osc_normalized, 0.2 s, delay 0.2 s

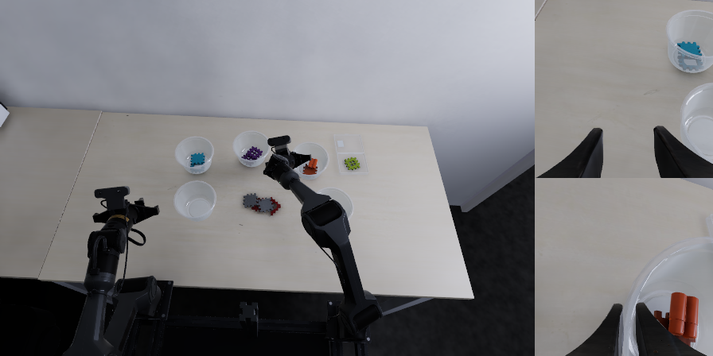R 527 -96 69, 64 -26 -72, 6 -92 38, 8. L 221 356 221, 73 19 -65, 25 -97 -1, 36. Camera -129 -45 1052, 50 3 -87, 10 -99 2

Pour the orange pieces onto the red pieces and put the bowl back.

[-0.003, 0.006, 0.090, 0.000, 0.000, 0.000, 0.93, 0.000, 0.000, 0.000, 0.000, 0.000, 0.000, 0.27]
